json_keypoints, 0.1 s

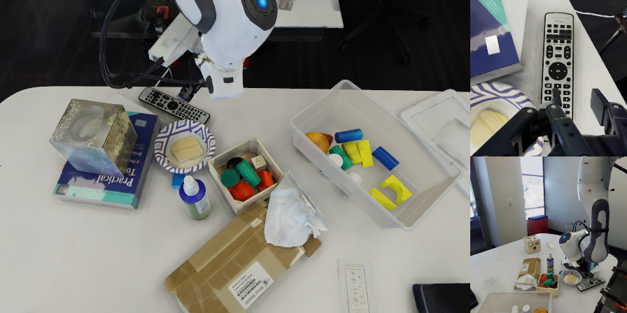R 334 -50 100, -23 -46 -86, -90 44 0, 37. Camera 810 64 687, -45 0 -89, 1 100 0
{"arm": {"points": [361.6, 5.3, 202.6, 359.6, -62.8, 99.7, 308.4, -37.9, 100.0]}}

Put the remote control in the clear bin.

{"arm": {"points": [359.6, -6.5, 194.4, 359.1, -73.9, 91.2, 308.9, -48.5, 90.2]}}
